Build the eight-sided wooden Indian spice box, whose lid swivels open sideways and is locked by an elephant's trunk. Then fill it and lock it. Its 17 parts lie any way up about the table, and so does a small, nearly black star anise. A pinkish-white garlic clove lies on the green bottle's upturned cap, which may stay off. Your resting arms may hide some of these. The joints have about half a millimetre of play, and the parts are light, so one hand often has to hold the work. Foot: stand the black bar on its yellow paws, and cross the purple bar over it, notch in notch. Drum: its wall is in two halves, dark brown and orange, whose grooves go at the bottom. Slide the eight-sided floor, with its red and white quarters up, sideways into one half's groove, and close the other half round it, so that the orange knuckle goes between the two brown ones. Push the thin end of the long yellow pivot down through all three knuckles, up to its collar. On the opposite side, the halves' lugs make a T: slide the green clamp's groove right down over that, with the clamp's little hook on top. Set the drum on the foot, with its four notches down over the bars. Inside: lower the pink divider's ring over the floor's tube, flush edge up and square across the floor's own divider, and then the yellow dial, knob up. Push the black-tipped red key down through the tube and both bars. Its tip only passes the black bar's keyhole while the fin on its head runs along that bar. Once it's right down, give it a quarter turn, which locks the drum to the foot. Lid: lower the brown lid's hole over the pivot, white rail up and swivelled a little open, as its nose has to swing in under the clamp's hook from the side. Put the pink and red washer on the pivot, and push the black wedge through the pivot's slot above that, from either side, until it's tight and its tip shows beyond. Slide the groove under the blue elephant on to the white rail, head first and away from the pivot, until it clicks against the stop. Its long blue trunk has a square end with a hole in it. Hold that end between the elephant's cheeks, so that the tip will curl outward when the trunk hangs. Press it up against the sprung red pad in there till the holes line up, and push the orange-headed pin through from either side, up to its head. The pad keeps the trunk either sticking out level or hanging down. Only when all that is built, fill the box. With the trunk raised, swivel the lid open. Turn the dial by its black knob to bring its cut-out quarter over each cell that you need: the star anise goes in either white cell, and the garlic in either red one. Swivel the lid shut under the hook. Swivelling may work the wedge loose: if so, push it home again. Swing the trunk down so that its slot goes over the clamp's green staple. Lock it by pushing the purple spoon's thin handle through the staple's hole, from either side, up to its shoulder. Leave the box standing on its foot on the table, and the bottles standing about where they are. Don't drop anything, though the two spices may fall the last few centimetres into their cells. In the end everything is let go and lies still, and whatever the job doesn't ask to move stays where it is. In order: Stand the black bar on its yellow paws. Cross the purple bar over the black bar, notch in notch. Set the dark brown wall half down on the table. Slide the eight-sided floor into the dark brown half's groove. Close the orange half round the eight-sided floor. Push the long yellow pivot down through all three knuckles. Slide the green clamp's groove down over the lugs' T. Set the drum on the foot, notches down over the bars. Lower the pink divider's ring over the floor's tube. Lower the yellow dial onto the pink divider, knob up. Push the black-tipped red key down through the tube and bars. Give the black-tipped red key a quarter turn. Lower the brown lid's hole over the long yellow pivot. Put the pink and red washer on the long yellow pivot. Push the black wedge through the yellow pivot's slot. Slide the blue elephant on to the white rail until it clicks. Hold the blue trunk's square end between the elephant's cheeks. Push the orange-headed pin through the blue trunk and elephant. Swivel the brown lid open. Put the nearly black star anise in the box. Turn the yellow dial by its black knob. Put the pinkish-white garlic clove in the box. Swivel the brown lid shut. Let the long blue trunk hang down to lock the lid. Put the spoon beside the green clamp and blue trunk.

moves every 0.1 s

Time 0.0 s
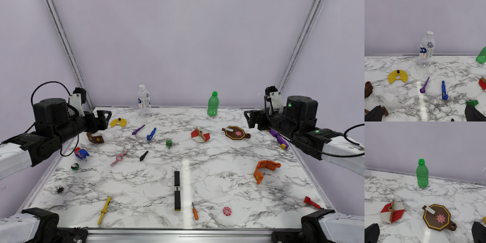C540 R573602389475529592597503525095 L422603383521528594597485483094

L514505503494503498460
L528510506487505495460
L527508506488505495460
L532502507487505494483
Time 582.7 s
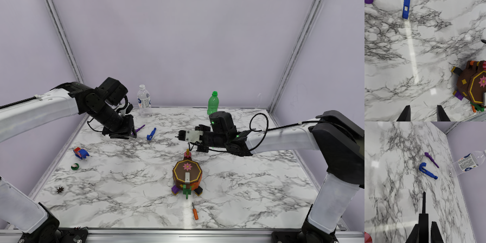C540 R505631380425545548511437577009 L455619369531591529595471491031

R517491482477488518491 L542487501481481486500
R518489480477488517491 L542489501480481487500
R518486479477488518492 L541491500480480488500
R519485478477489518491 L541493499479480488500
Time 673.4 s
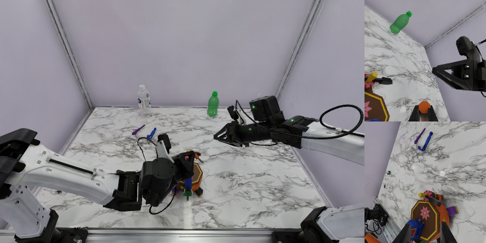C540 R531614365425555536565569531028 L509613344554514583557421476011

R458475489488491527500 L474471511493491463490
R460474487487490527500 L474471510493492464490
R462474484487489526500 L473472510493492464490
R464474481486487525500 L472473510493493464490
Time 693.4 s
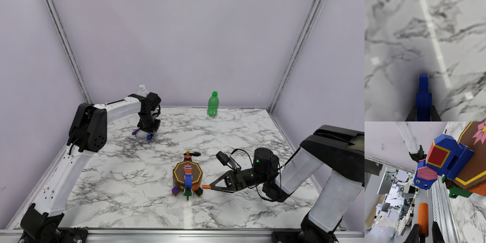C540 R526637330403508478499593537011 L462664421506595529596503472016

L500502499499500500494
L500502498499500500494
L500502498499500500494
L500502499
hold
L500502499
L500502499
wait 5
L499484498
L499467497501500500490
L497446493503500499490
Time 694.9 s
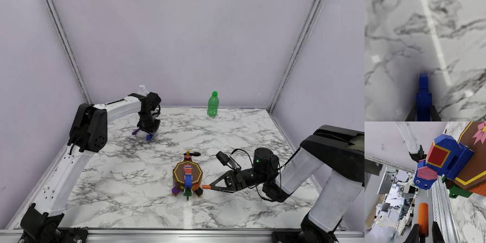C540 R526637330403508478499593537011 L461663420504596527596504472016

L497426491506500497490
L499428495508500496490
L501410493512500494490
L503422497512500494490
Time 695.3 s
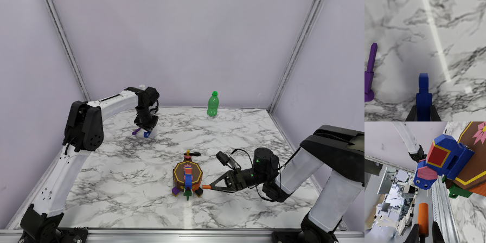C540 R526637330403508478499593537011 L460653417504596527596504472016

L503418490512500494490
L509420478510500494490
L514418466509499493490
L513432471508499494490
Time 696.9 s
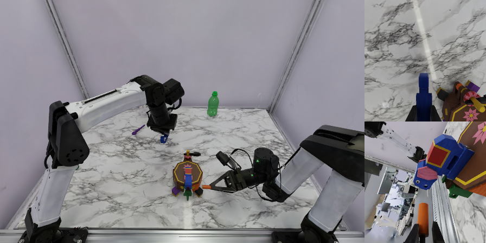C540 R526637330403508478499593537011 L486625378511596527597495478016

L516472457502493495490
L515472457502493495490
L513472456502493495490
L511472456502493495490
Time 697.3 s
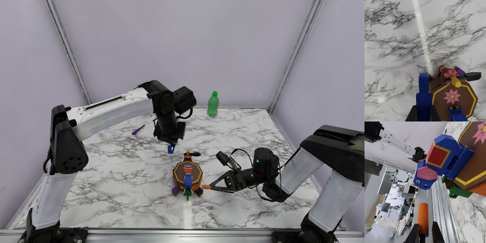C540 R526637330403508478499593537011 L494624365510596525598495482016

L509472456502493495490
L508473455502493495490
L506475455502493495490
L504476454502493495490
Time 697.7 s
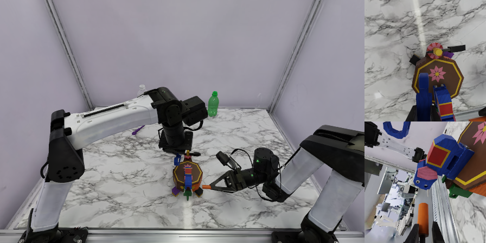C540 R526637330403508478499593537011 L499623351509597523599494485016

L503475454502493495490
L502475455502492495490
L501476455502492495490
L499478455502492496490
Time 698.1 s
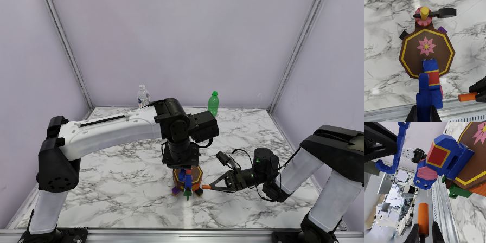C540 R526637330403508478499593537011 L503623336508597522599494489016

L497479456502492496490
L495480456503492496490
L494480456503492496490
L496490461503493498490
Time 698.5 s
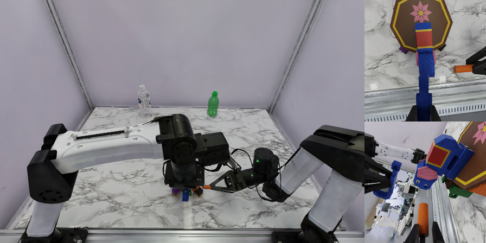C540 R526637330403508478499593537011 L505624321506597522600495492016

L498499466502493500490
L499504475502493501490
L500514487502494504490
L502520498503496505490
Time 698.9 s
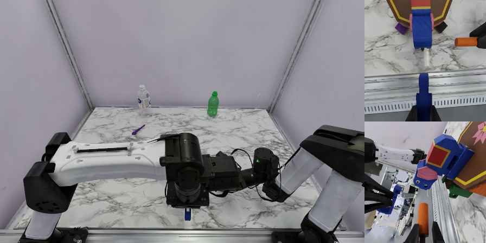C540 R526637330403508478499593537011 L506628311502598522600499496016

L503519503503497505490
L502508504503498501490
L502502503503499499490
L502499503503499497490
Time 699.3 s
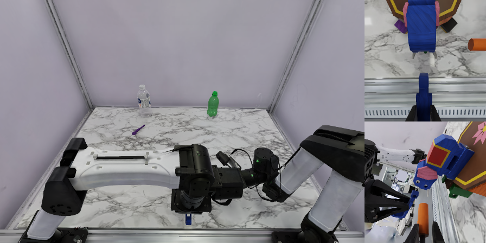C540 R526637330403508478499593537011 L506635311496597522600505498016

L502501503503500497490
L501503503503500498490
L502500503503500498490
L502497505503500497490
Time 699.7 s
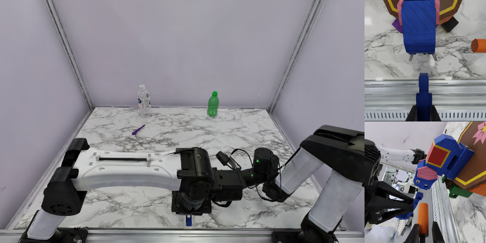C540 R526637330403508478499593537011 L507637311496597522600505498016

L501498507503500497490
L500499510503500498490
L500497511503499498490
L500494511503499497490
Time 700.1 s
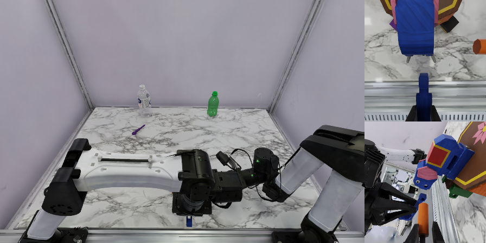C540 R526637330403508478499593537011 L507638311496597522600505498016

L499494510503499498490
L499494510503499498490
L498493509503500498490
L498493509503500498490
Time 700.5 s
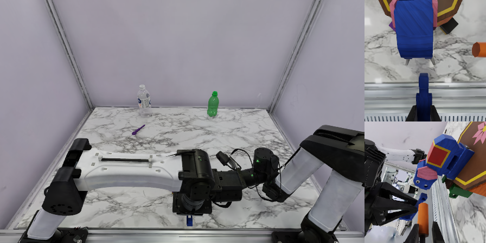C540 R526637330403508478499593537011 L507639312496597523600505498016

L498493508
L500491506
L501490503
L501490500
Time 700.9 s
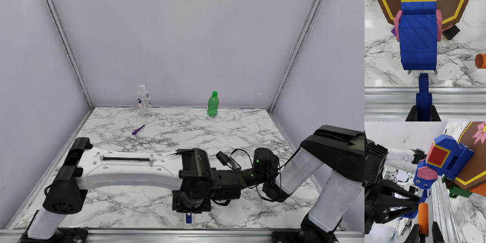C540 R526637330403508478499593537011 L507639314496597525600505499016

L500490499
L500492499
L500496499
hold
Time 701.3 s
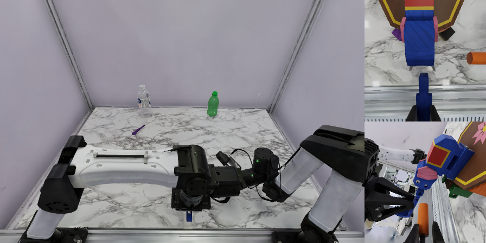C540 R526637330403508478499593537011 L507636314498597525600502498016

L500503499
L500503499
L500503499
L500503499
L500503499
L500503499
L500503499
L500503499
L500502499
R509494505 L500502499
R518489509 L500502499
R515473511 L500502499
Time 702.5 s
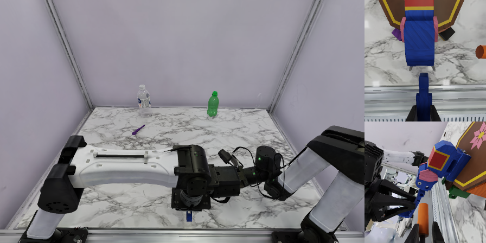C540 R528635332402508481500593538011 L507636314498597525600502498016

R509462509 L500502499
R500456503499496499490 L500502499
R498455504498497497490 L500502499
R496471509497503492490 L500502499
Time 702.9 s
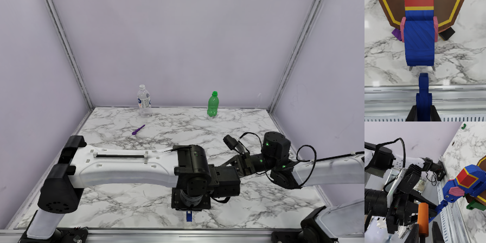C540 R529619334402506481498590543011 L507636314498597525600502498016

R495485515497507488490 L500502499
R494504523500512482490
R494516529503514478490
R496526528506514475490
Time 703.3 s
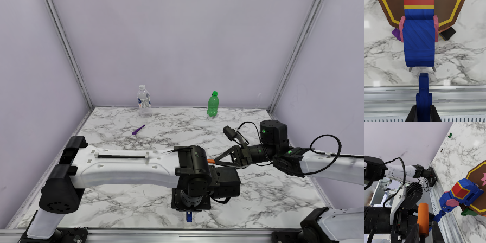C540 R528616339402517490511589544011 L507637314498597525600503498016

R499532527509512474490
R503537524510509473490
R505540523510507472490
R508538520511504471490
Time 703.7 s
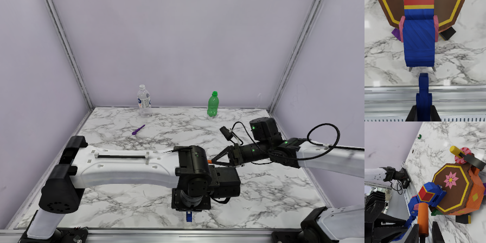C540 R528626346410543503539578549011 L507637314498597525600503498016

R510534518512502471490
R513532515512499471490
R516531513512497471490
R519529510511495471490
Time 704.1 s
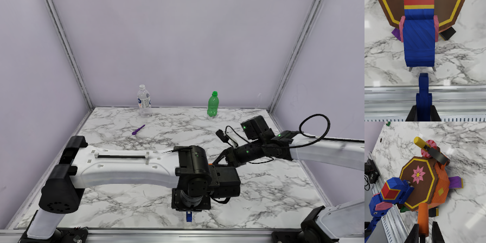C540 R531635350424565508557560556011 L507637314498597525600503498016

R520527508510493471490
R521524506509491472490
R522522505508490472490
R524519503507488472490
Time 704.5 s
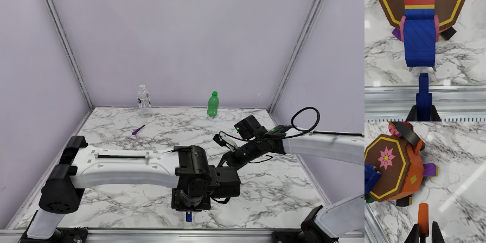C540 R537643351443581510566538565011 L507637314498597525600503498016

R526517502506487472490
R527514501506486472490
R528513500505485472490
R529510498503484472490
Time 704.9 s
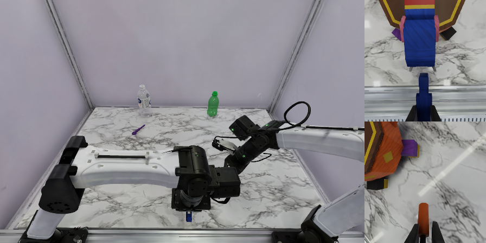C540 R544647351463593509564518575011 L507637314498597525600503498016

R529508498502484473490
R530505498501483473490
R530504497501483473490
R531501497500482473490
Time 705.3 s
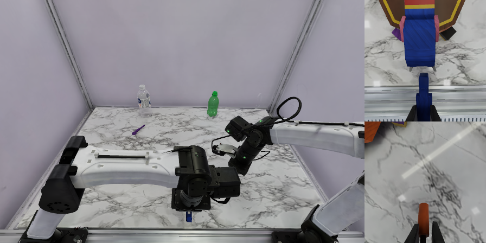C540 R551649351484599507554503584011 L507637314498597525600503498016

R531499497499481473490
R531497498498481473490
R531495497496481473490
R531494497495480473490
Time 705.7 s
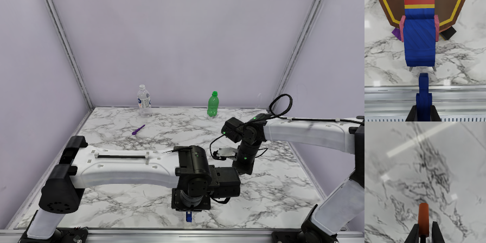C540 R557649351505600506538493592011 L507637314498597525600503498016

R532492497495480473490
R531490498494480474490
R531488499493480474490
R528488501492480474490
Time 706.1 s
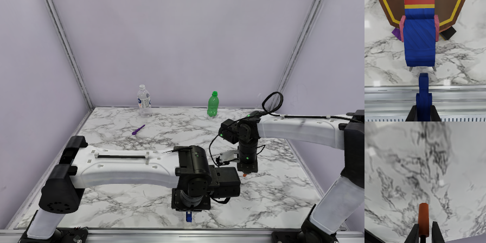C540 R564647351524597505520490598011 L507637314498597525600503498016

R527488502491479473490
R518500505490482476490
R512509508490486479490
R507512508492490483490
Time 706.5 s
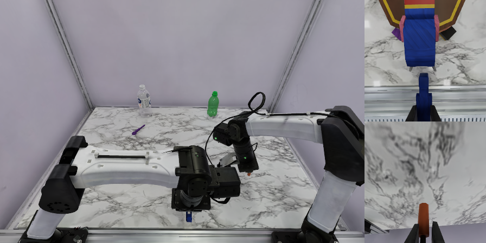C540 R567649353541591503503495600011 L507637314498597525600503498016

R505512507494493487490
R503509505496495491490
R501507505498497493490
R500507506498498495490
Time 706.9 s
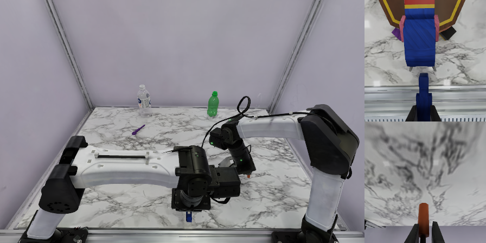C540 R568654353547589501500500600011 L507637314498597525600503498016

R500505505499498496490
R500504505500498496490
R501505504500498496490
R502507503499498496490
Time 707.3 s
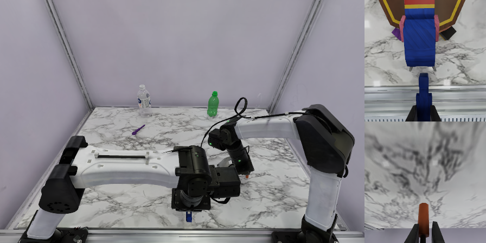C540 R567656354546589501499499600011 L507637314498597525600503498016

R503509502499499496490
R504507501498499495490
R505505499498499495490
R506503498498499495490
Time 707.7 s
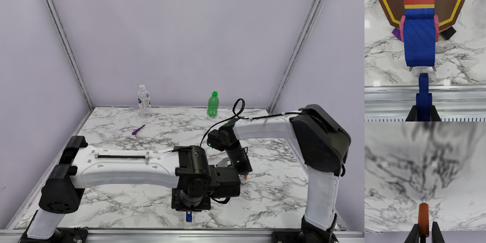C540 R566657355546589502499498600011 L507637314498597525600503498016

R506502498498499495490
R506501497498499495490
R507501497498499495490
R507501497498499495490
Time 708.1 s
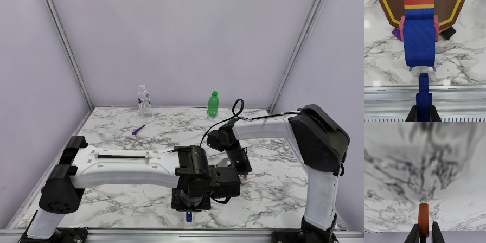C540 R566658356547588502499498600011 L507637314498597525600503498016

R506500497498499496490
R505499497498499496490
R503498497498499498490
R502499497
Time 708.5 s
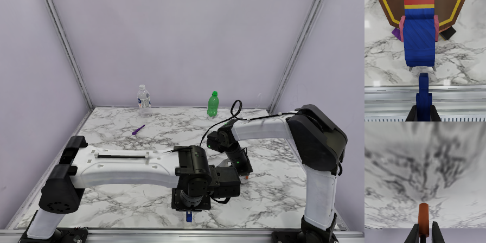C540 R568658355550587501498500600011 L507637314498597525600503498016

hold
hold
hold
R499501500500500500508
R499503500
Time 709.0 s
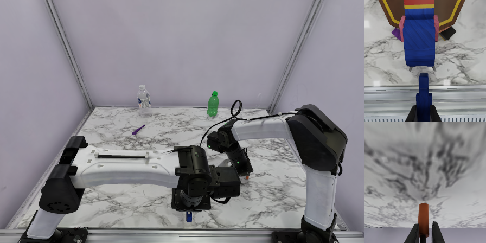C540 R568658355550587501498500600011 L507637314498597525600503498016

R499505500
R500507500
R498508500500501504500
R495509501500501508500
R492508501501501512500
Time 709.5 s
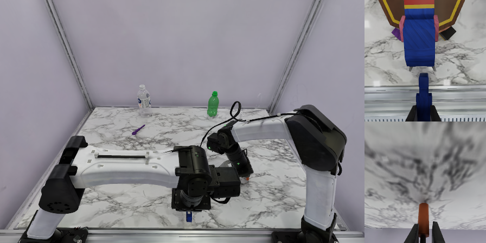C540 R568659354550587501496501600011 L507637314498597525600503498016

R488506502501501515500
R486505503501502518500
R484506504501503520500
R482508504501502521500
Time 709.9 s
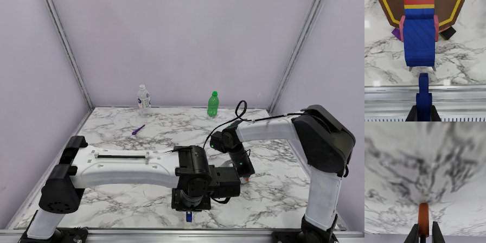C540 R568659354544590501496501600011 L507637314498597525600503498016

R479509504501502522500
R477511504501502523500
R474512504501502525500
R473514504501502526500
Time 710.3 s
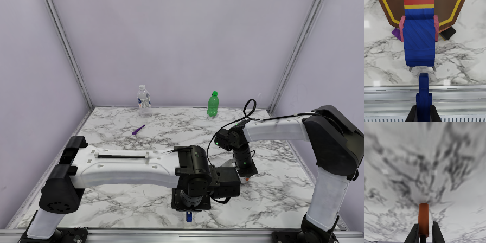C540 R569659354536593501496500600011 L507637314498597525600503498016

R471516503500502527500
R469518503499502528500
R467520504499501529500
R467520504499501526500
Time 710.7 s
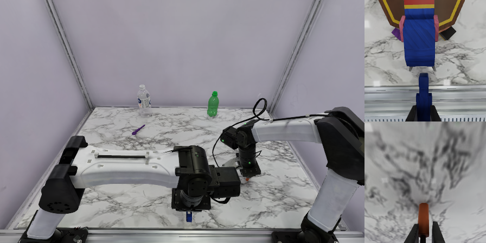C540 R569659354526596502496499600011 L507637314498597525600503498016

R466519504499501523500
R466519504498501521500
R467519504498502519500
R467519504498502519500
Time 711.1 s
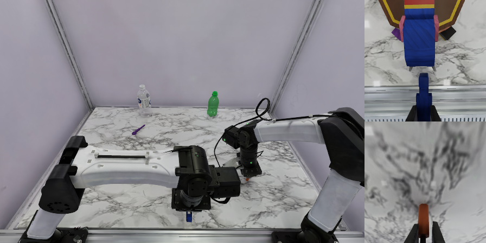C540 R569659354524597502496499600011 L507637314498597525600503498016

R467519503498502519500
R467519504498502519500
R467519504498502519500
R467519504498502519500
R467519504498502519500
R467519504498502519500
R467519504498502519500
R467519504498502519500
R500500500500500500500
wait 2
R498501501
R496501501500501498509
R495501501500502494500
R494500501499502491500
R494500501499504489500
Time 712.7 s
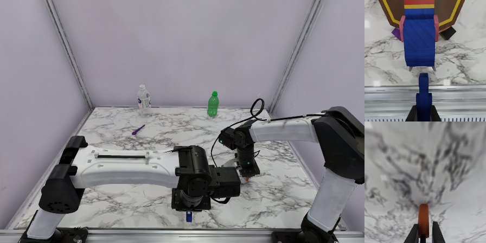C540 R569659354531595502494500600012 L507637314498597525600503498016

R494500501500505489500
R494500501501505489500
R494500501501504489500
R494500501501504490500
